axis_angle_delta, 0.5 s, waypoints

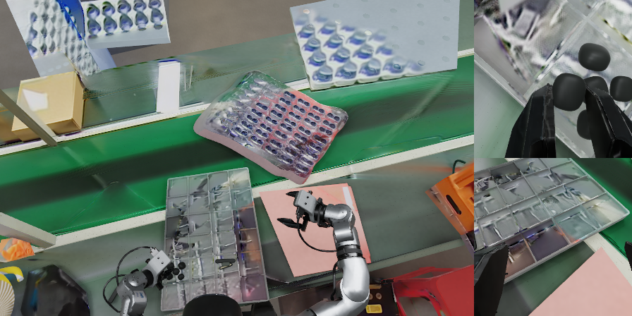R 346 -196 212, 37 78 -50, 90 -44 -1, 80. L 221 187 49, 38 -46 -80, -76 -65 2, 21. Camera 63 -43 1138, 45 -2 -90, -7 -100 -1

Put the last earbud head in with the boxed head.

right position: 0.0 0.0 0.0; rotation: -0.68 0.29 -0.67 0.1
left position: 0.0 0.2 -0.4; rotation: 0.99 -0.05 0.10 1.0; gripper: 3.6
